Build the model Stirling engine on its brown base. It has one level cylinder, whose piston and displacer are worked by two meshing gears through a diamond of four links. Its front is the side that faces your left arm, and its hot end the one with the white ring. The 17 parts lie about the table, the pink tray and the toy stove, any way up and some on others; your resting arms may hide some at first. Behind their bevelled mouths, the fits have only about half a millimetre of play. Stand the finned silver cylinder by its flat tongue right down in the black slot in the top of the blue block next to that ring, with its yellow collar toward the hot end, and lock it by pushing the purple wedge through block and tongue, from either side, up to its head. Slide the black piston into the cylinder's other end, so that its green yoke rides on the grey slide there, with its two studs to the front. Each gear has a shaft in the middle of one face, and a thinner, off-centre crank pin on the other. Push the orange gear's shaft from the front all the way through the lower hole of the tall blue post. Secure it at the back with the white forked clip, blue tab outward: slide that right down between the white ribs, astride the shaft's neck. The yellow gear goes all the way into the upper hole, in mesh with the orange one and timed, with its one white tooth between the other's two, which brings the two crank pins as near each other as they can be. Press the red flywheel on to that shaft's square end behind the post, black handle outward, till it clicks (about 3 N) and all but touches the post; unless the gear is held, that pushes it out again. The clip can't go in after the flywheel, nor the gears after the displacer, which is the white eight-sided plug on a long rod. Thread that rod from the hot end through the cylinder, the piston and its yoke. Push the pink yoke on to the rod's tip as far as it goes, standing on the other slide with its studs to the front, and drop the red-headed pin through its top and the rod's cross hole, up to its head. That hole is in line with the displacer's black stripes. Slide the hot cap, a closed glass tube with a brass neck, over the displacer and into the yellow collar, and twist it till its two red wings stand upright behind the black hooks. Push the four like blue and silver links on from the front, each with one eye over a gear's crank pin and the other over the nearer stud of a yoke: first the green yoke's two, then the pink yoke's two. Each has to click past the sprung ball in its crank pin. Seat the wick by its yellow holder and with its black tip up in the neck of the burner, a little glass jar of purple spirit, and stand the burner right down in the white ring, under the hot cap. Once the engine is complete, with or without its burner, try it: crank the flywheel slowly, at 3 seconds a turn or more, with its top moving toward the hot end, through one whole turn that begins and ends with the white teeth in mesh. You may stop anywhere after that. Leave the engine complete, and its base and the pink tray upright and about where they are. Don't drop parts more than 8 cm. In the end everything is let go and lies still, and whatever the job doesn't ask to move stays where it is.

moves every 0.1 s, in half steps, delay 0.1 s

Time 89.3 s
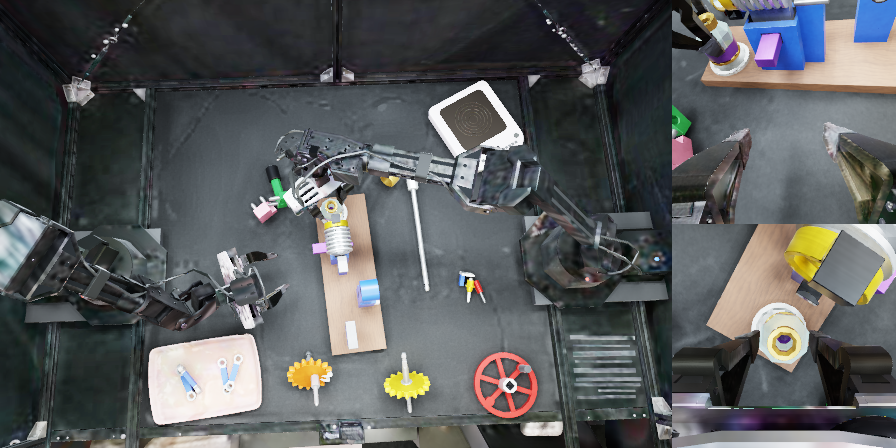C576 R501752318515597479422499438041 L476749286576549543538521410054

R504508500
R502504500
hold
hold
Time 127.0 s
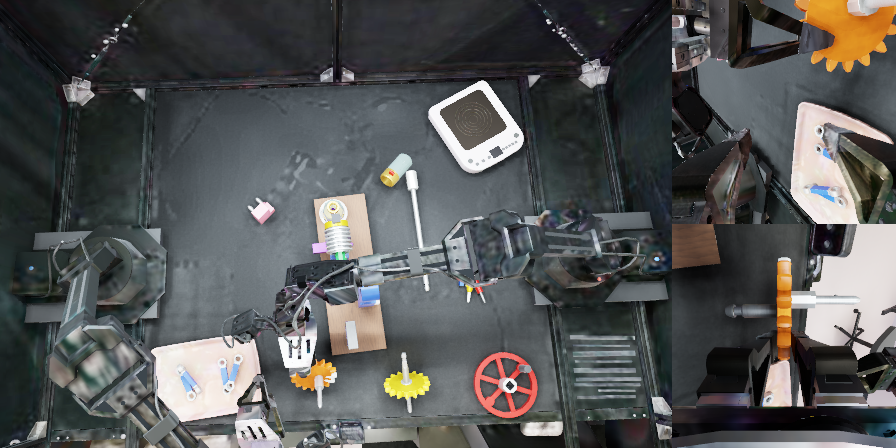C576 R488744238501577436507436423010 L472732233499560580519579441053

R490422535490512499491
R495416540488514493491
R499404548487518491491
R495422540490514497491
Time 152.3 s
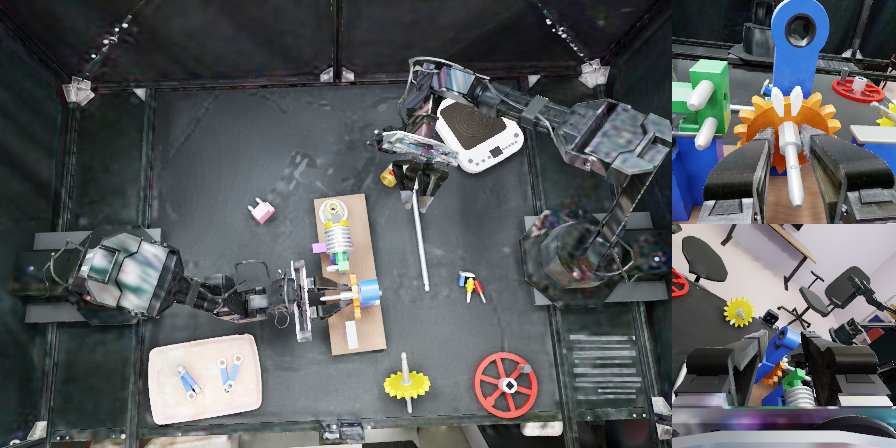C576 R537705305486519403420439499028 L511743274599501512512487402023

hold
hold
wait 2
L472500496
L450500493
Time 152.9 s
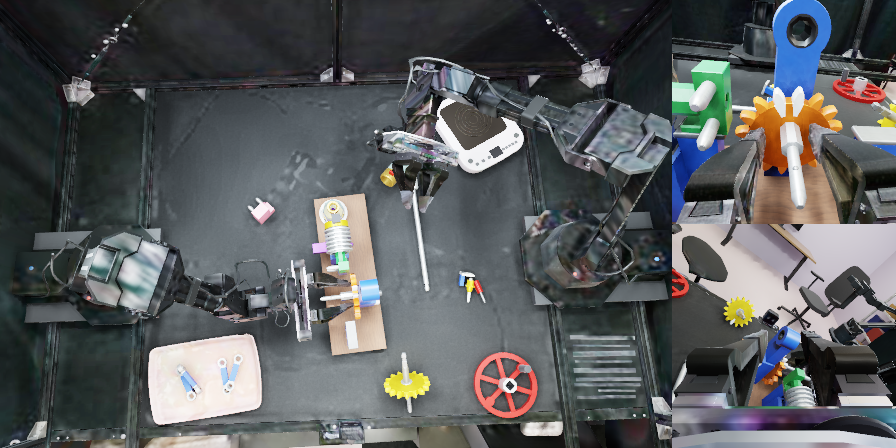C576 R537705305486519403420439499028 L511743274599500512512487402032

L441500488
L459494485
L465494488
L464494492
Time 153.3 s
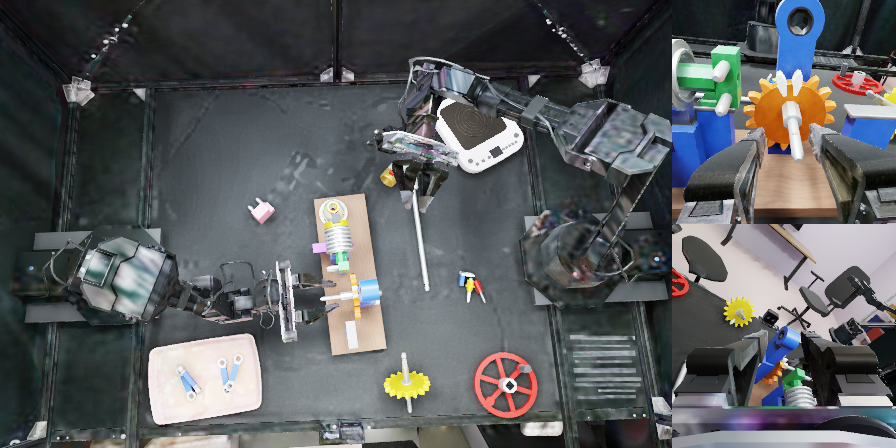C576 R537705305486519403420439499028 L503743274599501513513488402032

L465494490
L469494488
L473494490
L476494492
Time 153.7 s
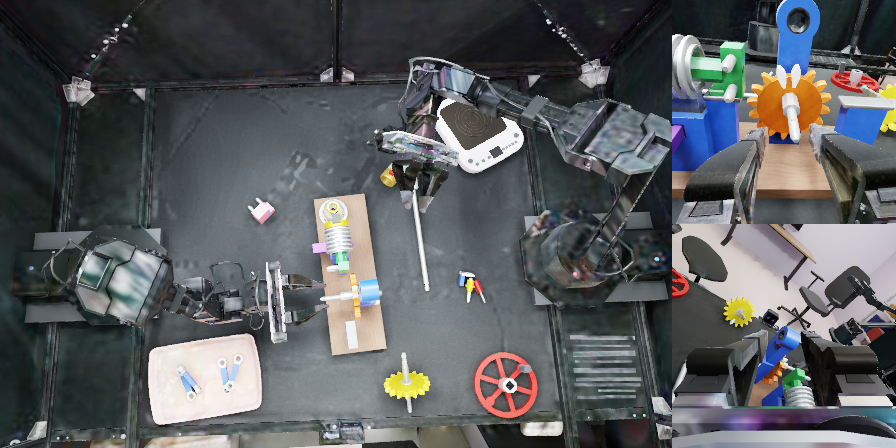C576 R537705305486519403420439499028 L499743273599500513513488402032

L476494492
L477496490
L479496491
L485496491
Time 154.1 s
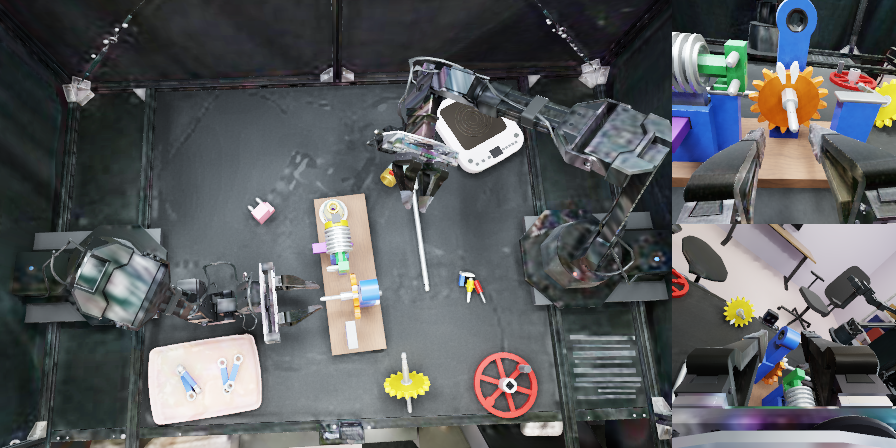C576 R537705305486519403420439499028 L496743273599500513513488402032

L488496493
L492496495
L494496496
L494498496
L494498496
L494498496
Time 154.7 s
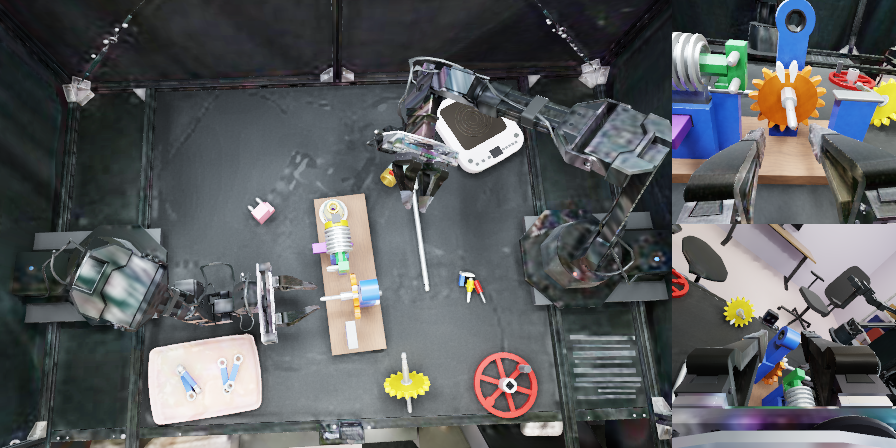C576 R537705305486519403420439499028 L494743273599500513513487402032

L496498496
hold
hold
hold
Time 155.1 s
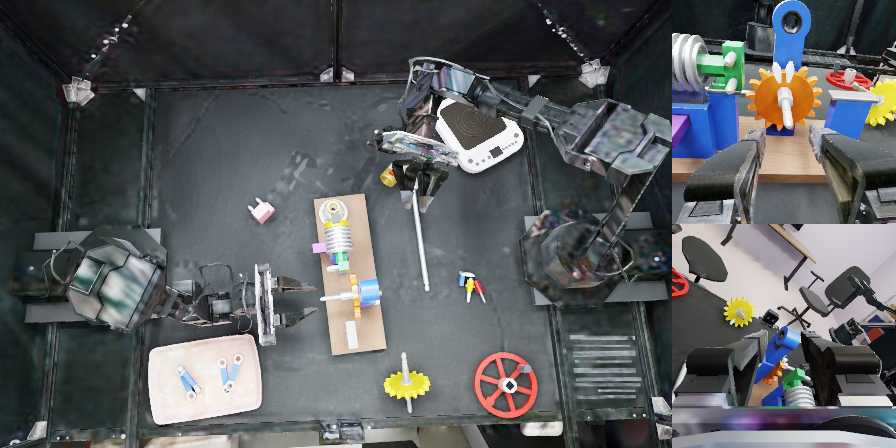C576 R537705305486519403420439499028 L494742272599500512512487402032

hold
R505512478509496487496
R511524455516494471500
R518530437520492465500
R521532431522492463500
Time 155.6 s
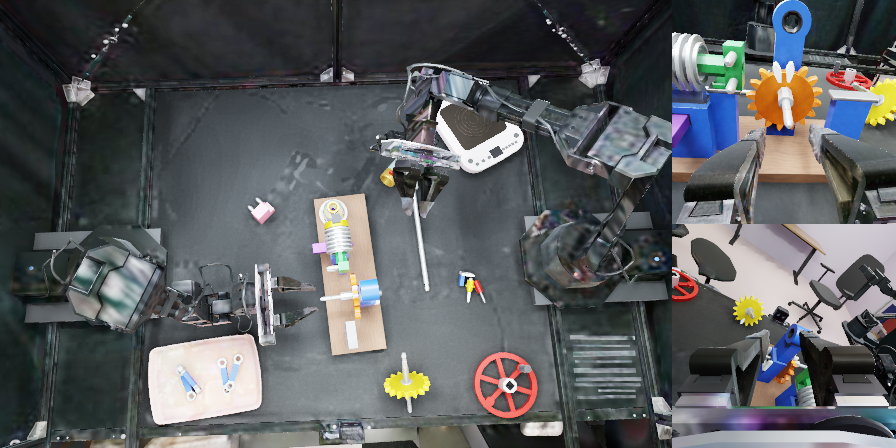C576 R538708300492527404413451494025 L494743272599500512512487402032

R526536436524492464500
R530536440526494466500
R534540444528494466500
R536540446530496468500
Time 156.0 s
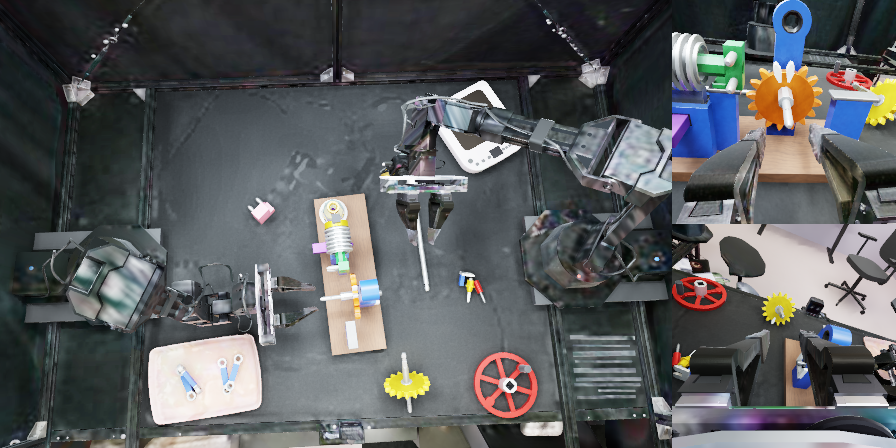C576 R542713291501540408405471486025 L494743272599500513512487402032

R533536456528496472500 L498470500496500494523
R530532464526498478500 L498440502493500488523
R530530470523498479500 L496420500491500483513
R521522479517498487500 L498446500495500490500
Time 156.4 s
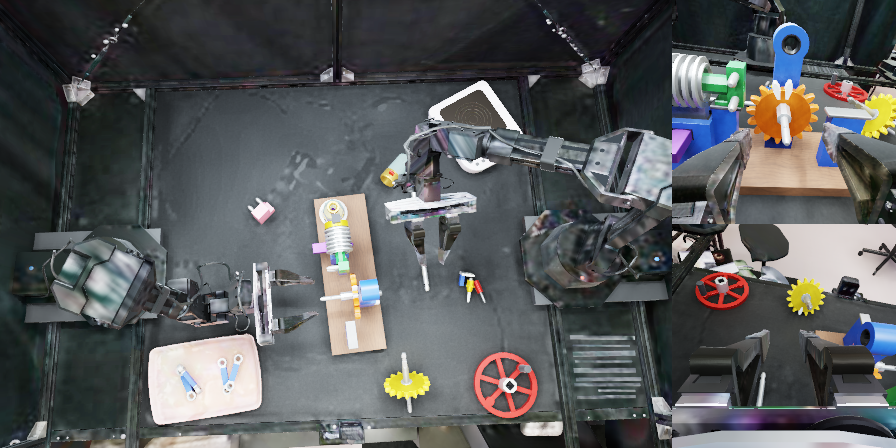C576 R547719284510553416402490482025 L494736272599496513512484402053

R521522481517500487500 L500448504495500490500
R525526482521500485500 L504436506495498490500
R532528476523500483500 L505422512493496488500
R523520481517498489500 L503448508497498492500
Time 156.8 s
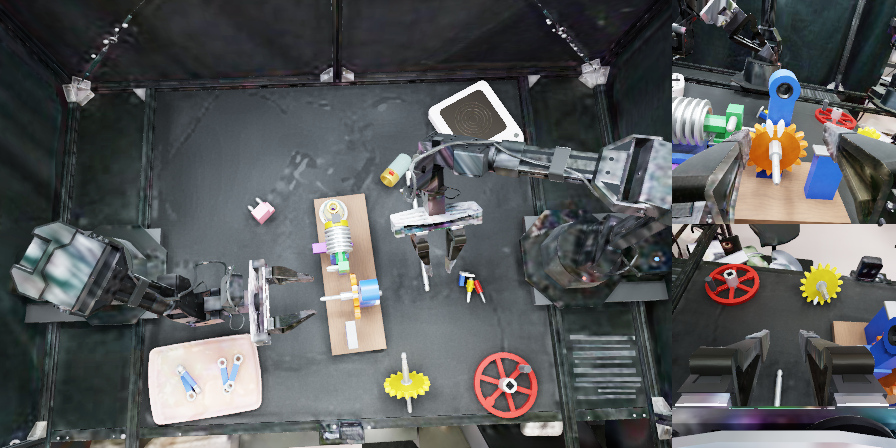C576 R550722281515561422402500482025 L493724272599489513510478403054

R523524485519500489500 L521454517496494498500
R527528486523502487500 L536450526496490504500
R531532484525502486500 L548438533496488506500
R535534482529502486500 L562450532495490512500
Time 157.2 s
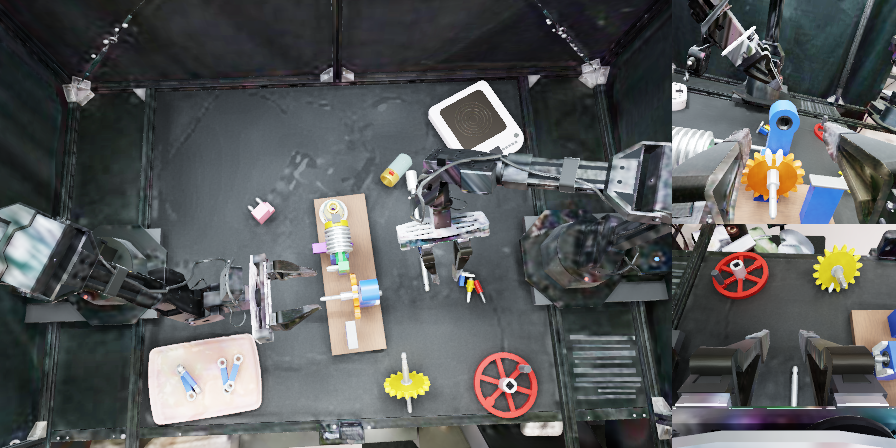C576 R554726278519569430402509483025 L496716274598490516513475404054

R537536484531504486500 L576466533497492520500
R533534488529502490500 L572476529499494520500
R533534492531502492500 L576486529498498524500
R536538496533504492500 L582490527498500528500
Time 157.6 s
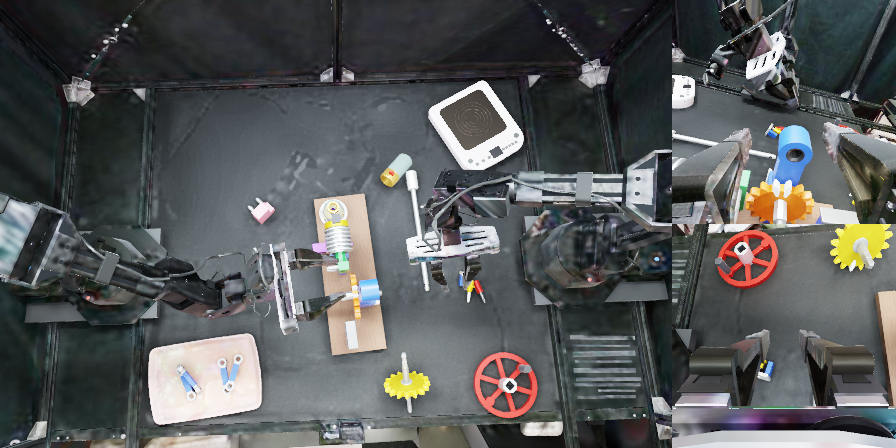C576 R559731275522579442403519488025 L507711278598502519519475405054

R532534496528502494500 L573492525498500524500
R532536498532504498500 L575500525500504526500
R536540500536506498500 L583510523500508532500
R528532502530502500500 L565508524500506524500
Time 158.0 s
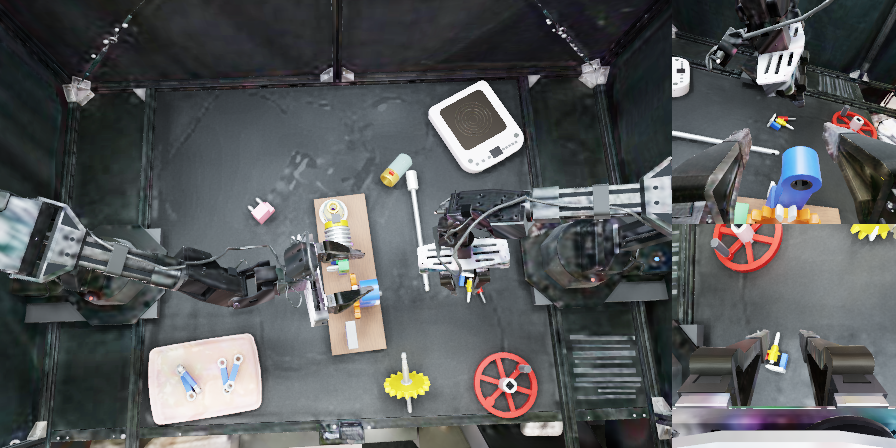C576 R564736274522587457403523496025 L518712281597520517521477405054

R528534506532504502500 L565508524500510524500
R529540510536506506500 L573512525500516530500
R529544510539506515500 L576516529500522534500
R527546510541506519500 L572518531498524532500
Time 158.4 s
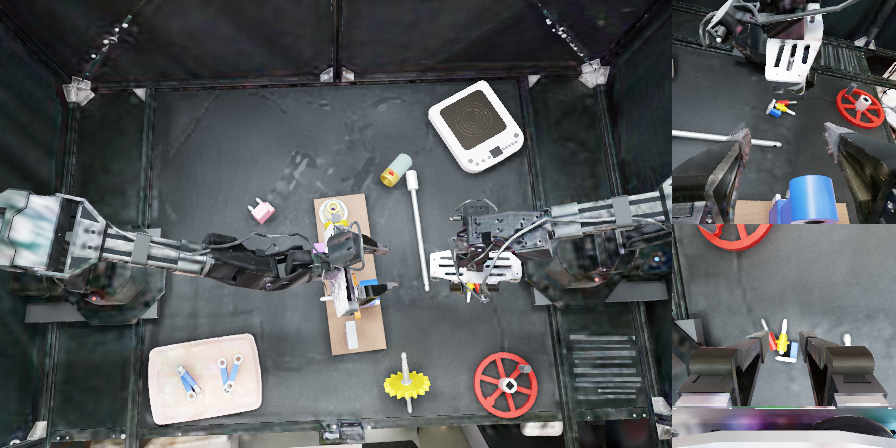C576 R569741275518595474402519505025 L529715283592538508516480403054

R521556509536506524500 L564518532498526530500
R518566507532502528500 L558518532496530528500
R512548507521500519500 L552518533492532524500
R506526506509496509500 L546516535493532522500
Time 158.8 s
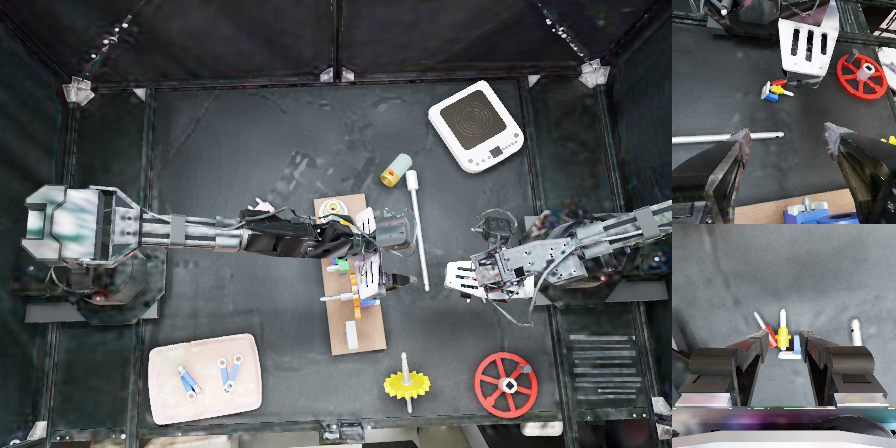C576 R572749275502600493401503512025 L538721287582556491503480402054

R505514508 L536516536493534520500
R503512508 L527516540493536518500
R503510508 L521518545491536513500
R503510508 L515518545489536509500
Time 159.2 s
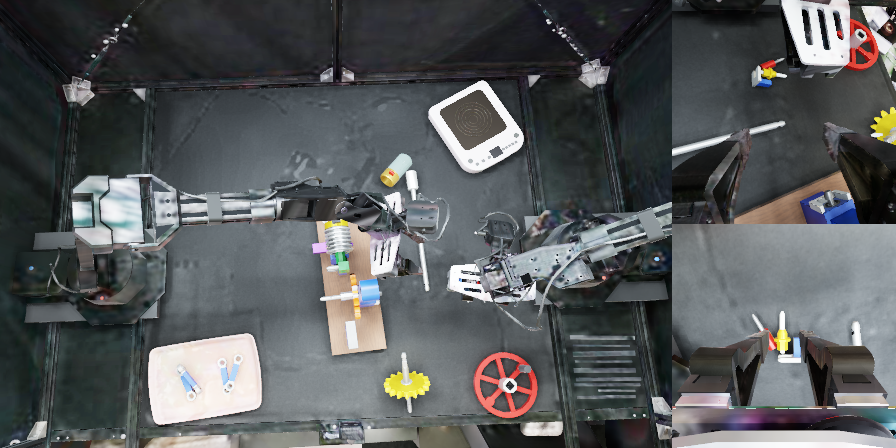C576 R572751275499600494401500511025 L542727290569566470484474405054

R504508506 L510508537492524505500
R504506504 L506506528494516502500
L507502520498512498500
L507506522498510498500
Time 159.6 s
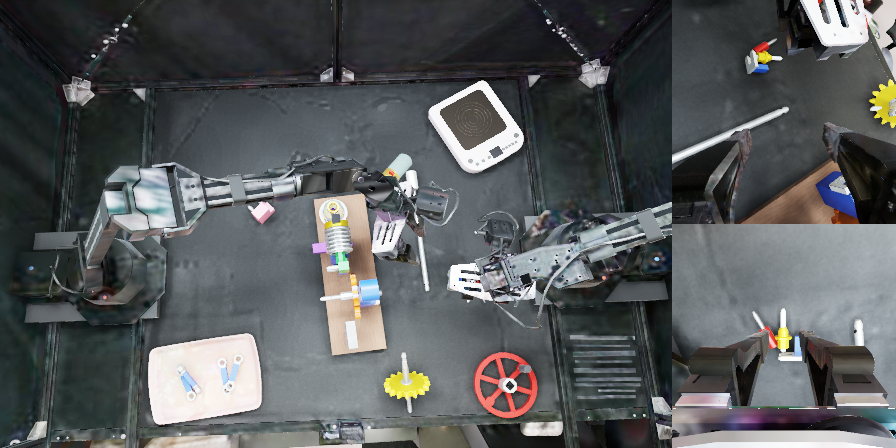C576 R573751276499600496401500511025 L542732294559568457471468410054

L506500524498508496500
L508498527498506496500
L508498525498506496500
L506498524498506496500
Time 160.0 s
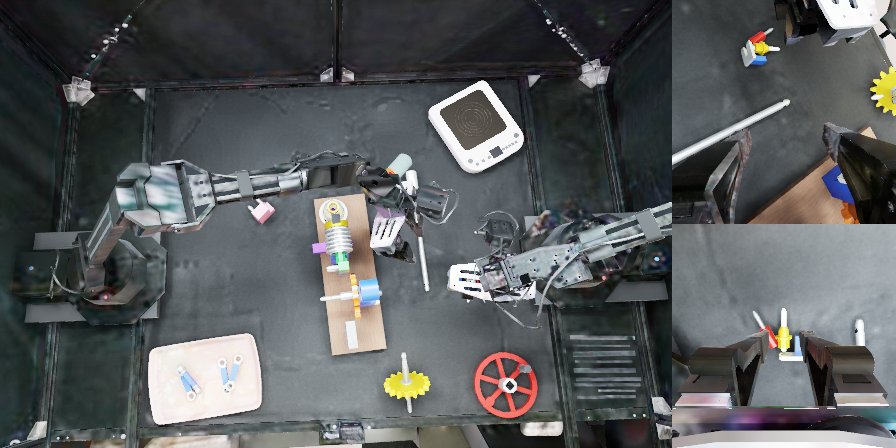C576 R573752276500600496401500511025 L542735295555569453467466412054

L507498522498506496500
L509492523
L509488519
L511482517
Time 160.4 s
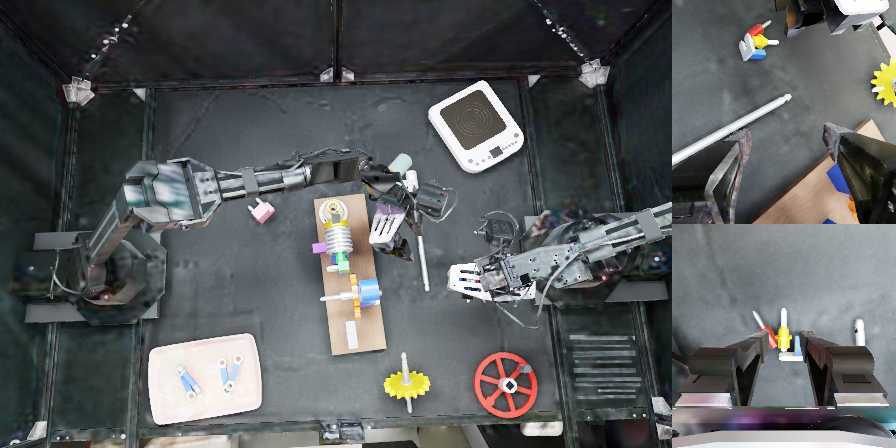C576 R573752276500600496401500511025 L541737296553568450464464414054

L511482515
L511482517
L509484515
L505488512
L503492508
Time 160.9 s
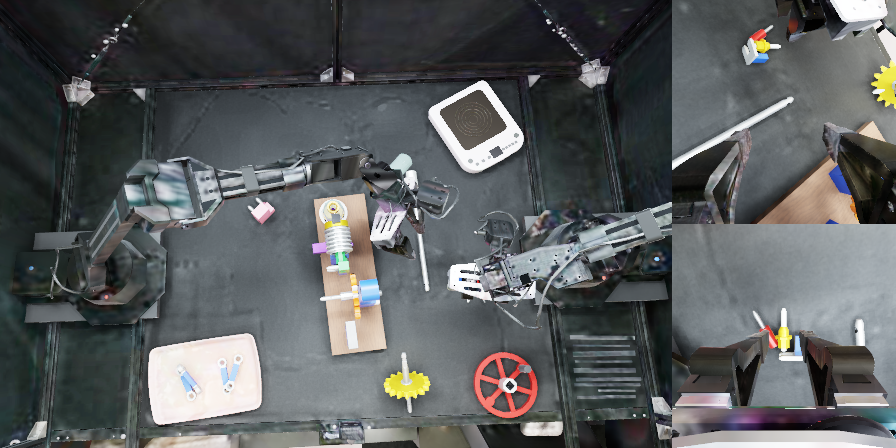C576 R573752276500600496401500511025 L542736298554568450463465414054

L504494504
hold
hold
hold
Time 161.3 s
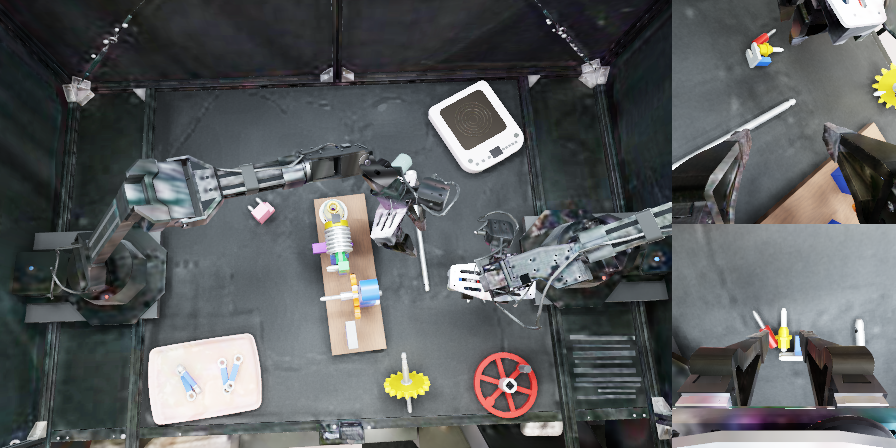C576 R573752276500600496401500511025 L542735298555567450463466414054

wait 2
R500516500498502500493
R502532500496502500493
R504530502
R502526500
R500526498
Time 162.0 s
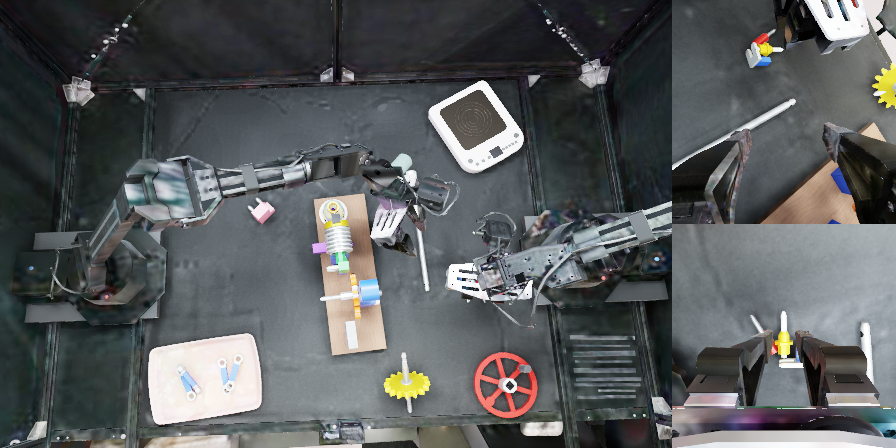C576 R573756276500600494401500512019 L542735298555567450463466414054

R500526498
R502522498
R504520498
R502518498
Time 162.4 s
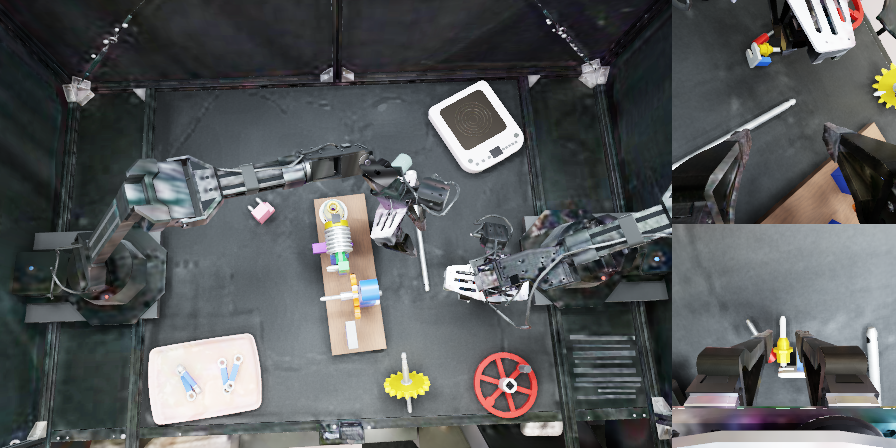C576 R573760276500600494401500513019 L542735298555567450463466414054

R502518498
R502518496
R504514498
R504508498
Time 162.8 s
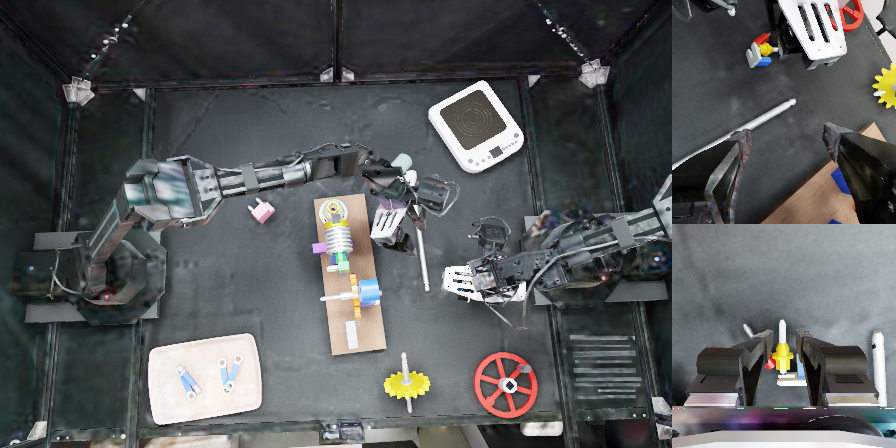C576 R573763276500600494401500513019 L542735298555567450463466414054

hold
hold
R504500498
hold
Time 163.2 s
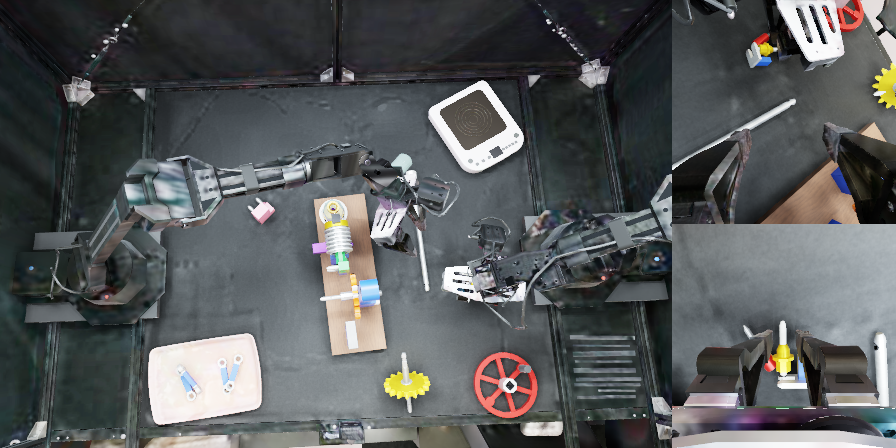C576 R573763276500600494401501513019 L542735298555567450463466414054

hold
hold
hold
R500500498500500500482
R500500500500500500482
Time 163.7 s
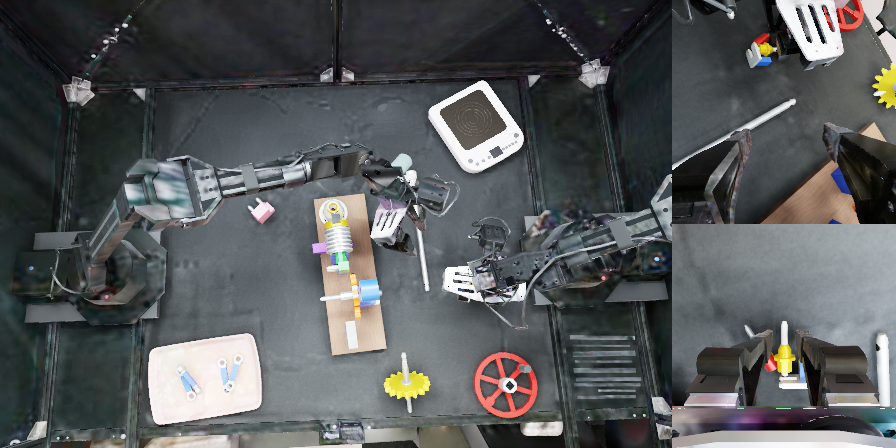C576 R573763276500600494401501513013 L542735298555567450463466414054

R500500500500500500494
hold
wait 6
R500500500500500500517
R500500500500500500517
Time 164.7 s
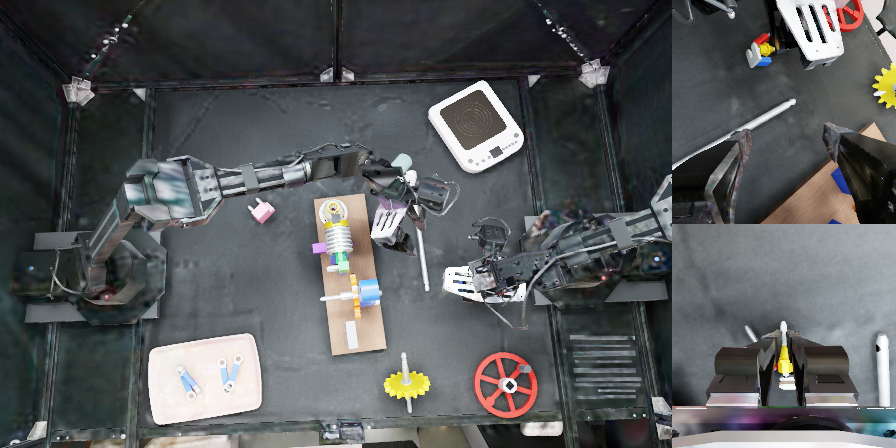C576 R573763276500600494401501512004 L542735298555567450463466414054

R500500500500500500512
hold
hold
hold
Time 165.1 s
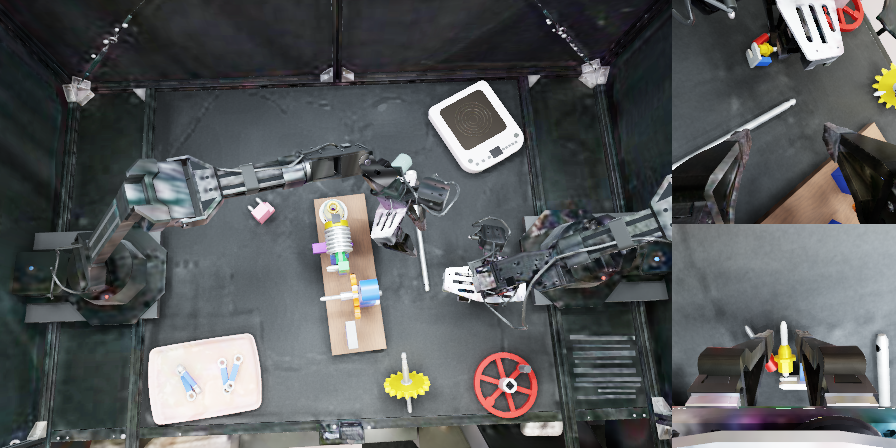C576 R573763276500600494401501512018 L542735299555567450463466414054

hold
R500478502
R500456502
R498438504
R490432503
R490454503
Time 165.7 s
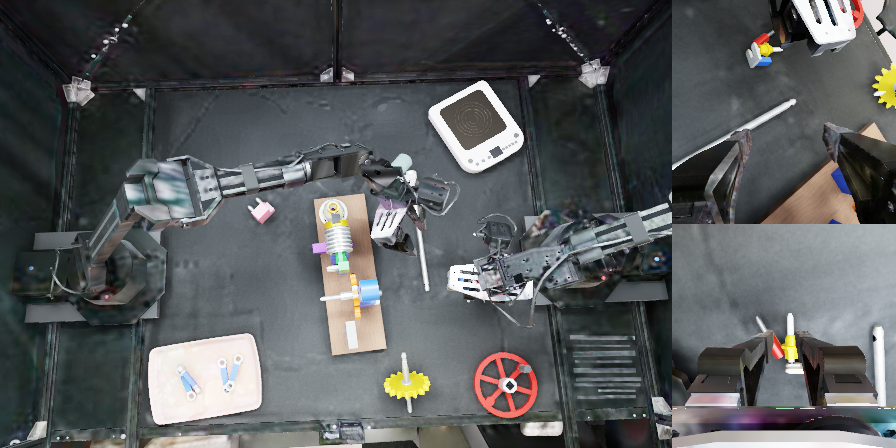C576 R575757276501600494401502512018 L542735299555567450463466414054

R488474501
R488488501
R486492499
R486492501
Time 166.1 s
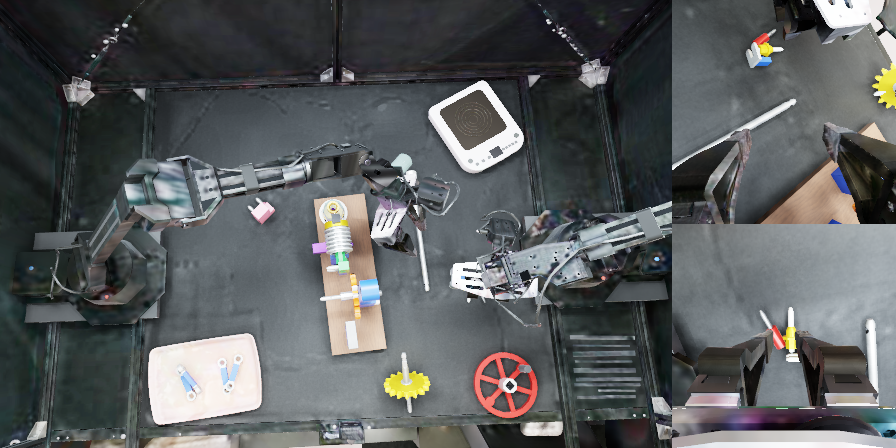C576 R575753276502600494401502511018 L542735299555567450463466414054

R486492499
R492494499
R496498500
hold
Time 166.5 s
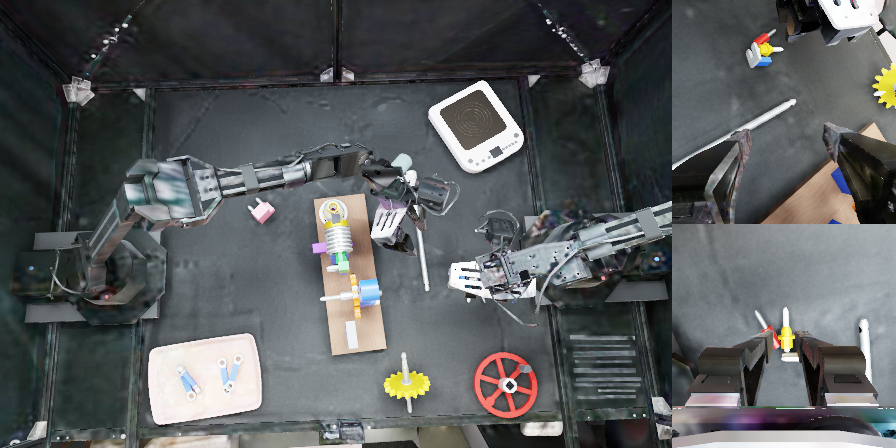C576 R574752276500600494401501512018 L542735299555567450463466414054

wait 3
R498508496512500499500
R498518494526498498500
R501524488536492494500
R503526488538488495500
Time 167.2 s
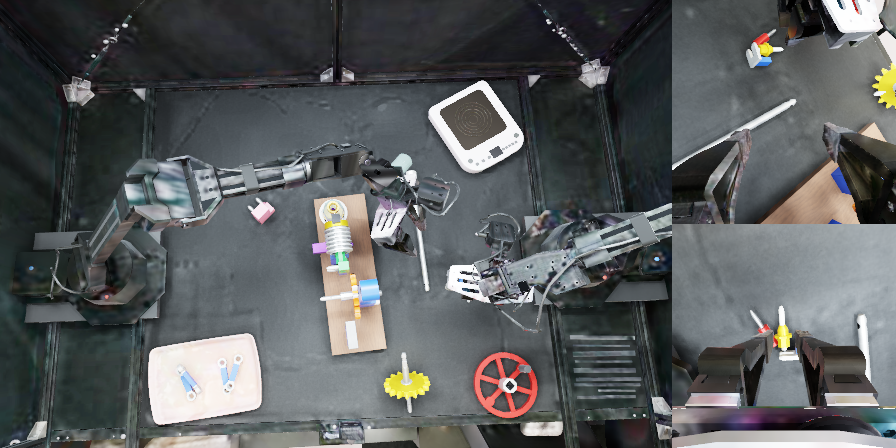C576 R573754276501600503401500515018 L542735299555567450463466414054

R500528494526490498500
R500528500514492499500
R502524504506496498500
R504522502
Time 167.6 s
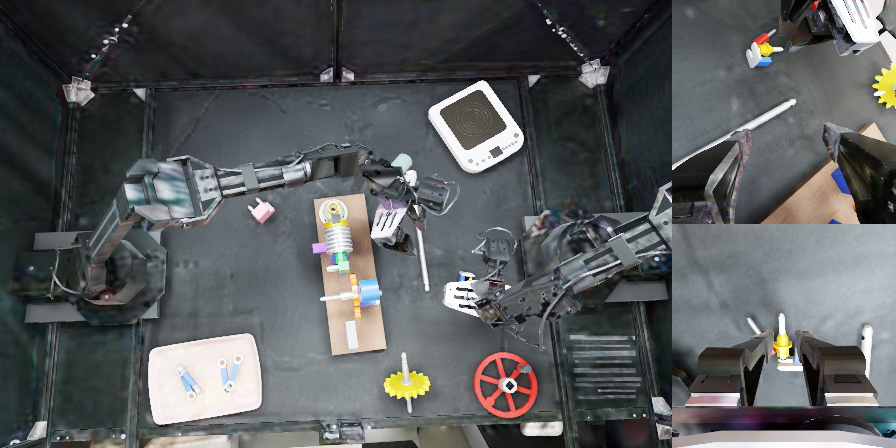C576 R572758275502598517401500511018 L542735299555567450463466414054

R508520505
R508520505
R512520507
R513522509
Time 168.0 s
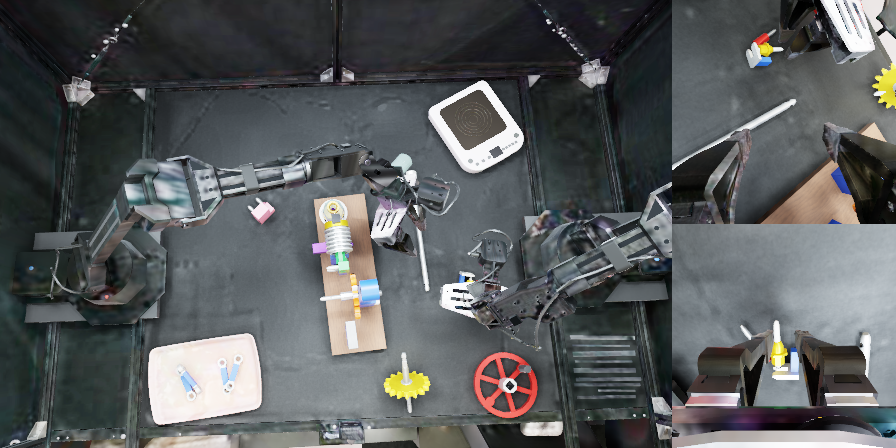C576 R571761275501598518401499510018 L542735299555567450463466414054

R513516509
R513510509
R514508507
R511506509
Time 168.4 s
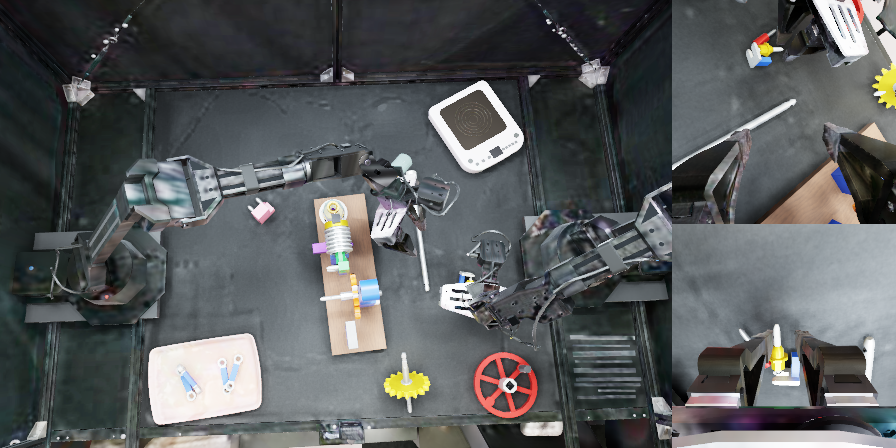C576 R571762275501598518400499510018 L542735299555567450463466414054

R513506509
R510504507
R506502504
R502500500
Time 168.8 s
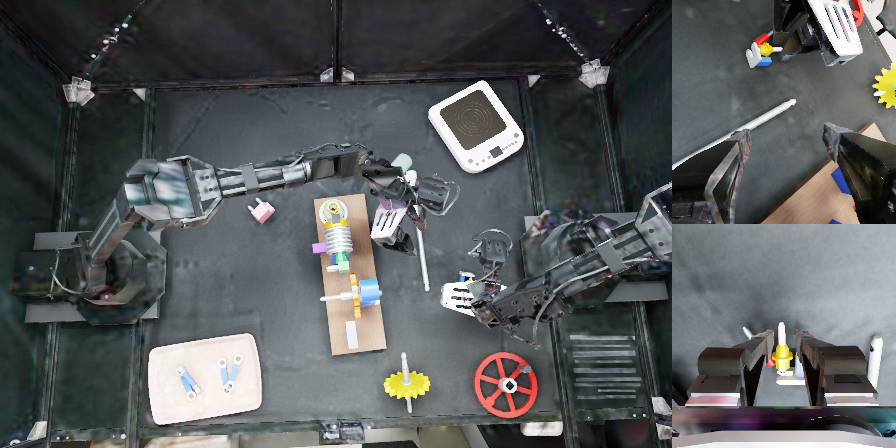C576 R573763276502598518400500510018 L542735299555567450463466414054

R500500500502500500482
R502500500502500500482
R500500498500498500494
hold
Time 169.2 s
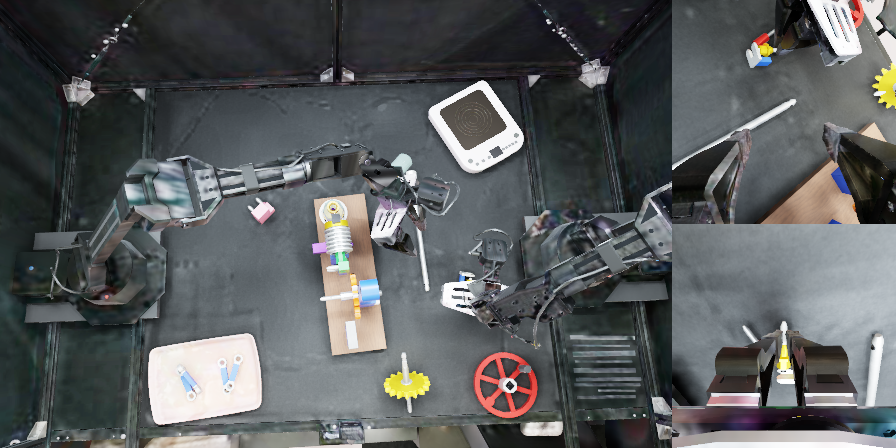C576 R573763276502598519401500510002 L542735299555567450463466414054

hold
hold
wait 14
R500500500500500500517
R502500500500502500517
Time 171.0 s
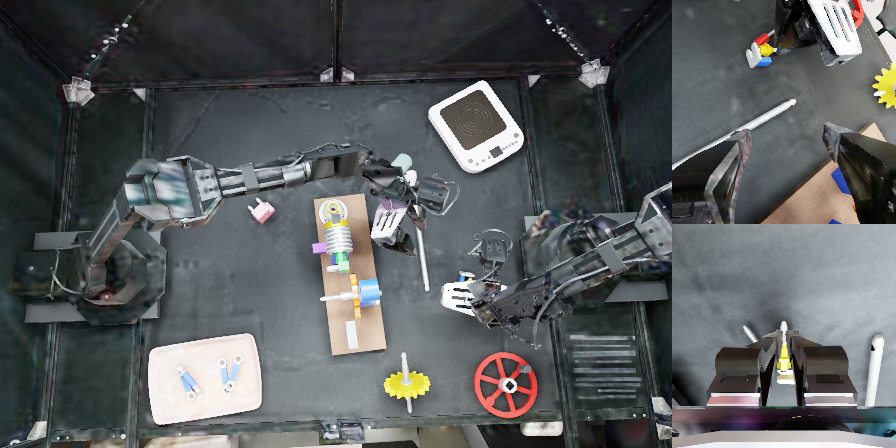C576 R573763276502598519400500510003 L542735299555567450463466414054

R500500500500500500512
hold
hold
hold
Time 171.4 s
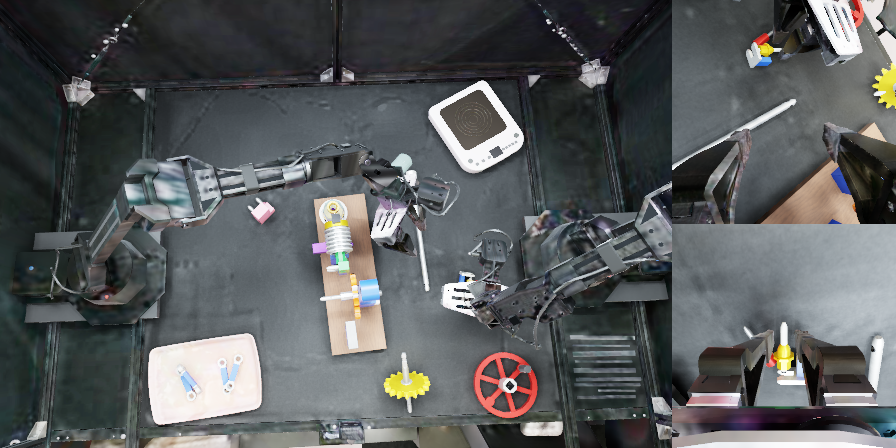C576 R573763276502598519400500509017 L542735299555567450463466414054

hold
R500478498
R498456494
R495438488
R489432481
R491454485
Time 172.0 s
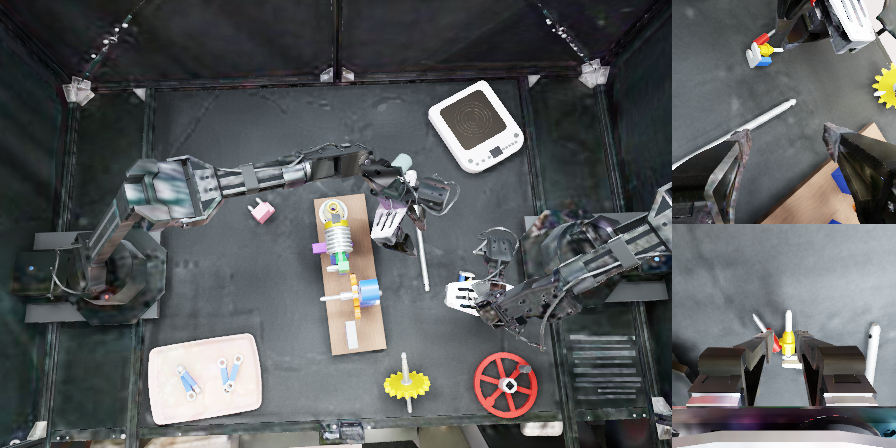C576 R574757275504598520401502510017 L542735299555567450463466414054

R491474489
R491488491
R490490493
R491490491
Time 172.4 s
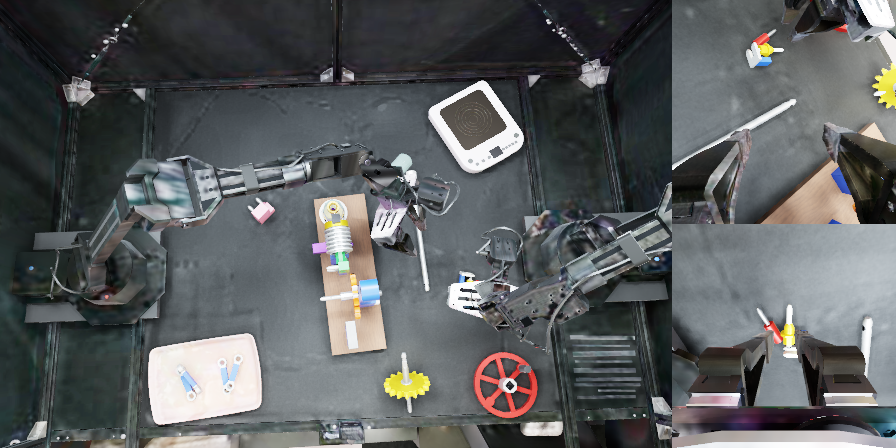C576 R574753275504598520401502510017 L542735299555567450463466414054

R491490491
R492494493
R494498498
hold
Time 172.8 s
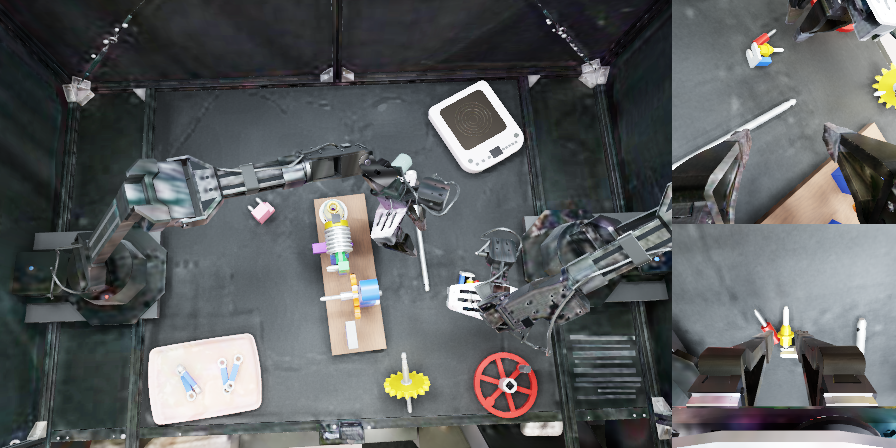C576 R573752274503598519400501510017 L542735299555567450463466414054

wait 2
R498518504
R500532506502502500500
R501534508
R507534512
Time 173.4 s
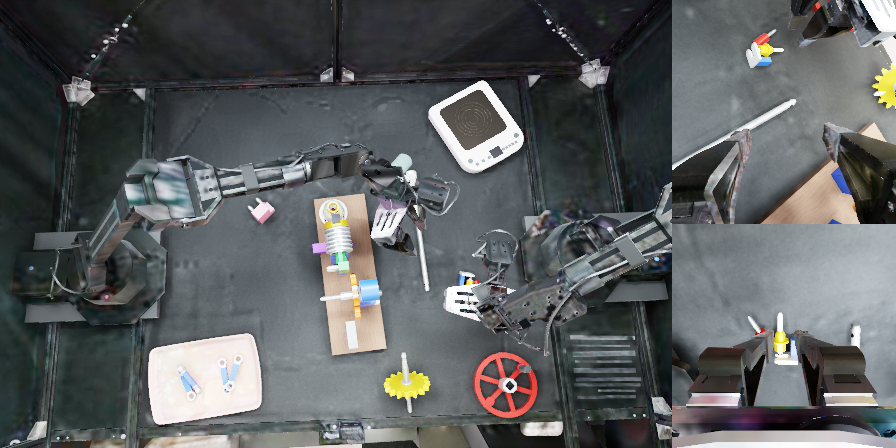C576 R571755273501598518400499509017 L542735299555567450463466414054

R509532515
R511530515
R509526515
R511524515
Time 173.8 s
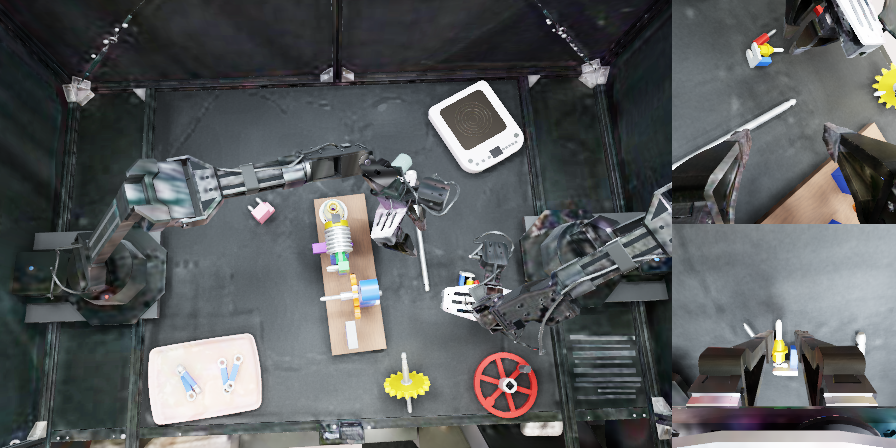C576 R571759273501598518400499508017 L542735299555567450463466414054

R511524515
R511524515504504496500
R511522515
R511516513
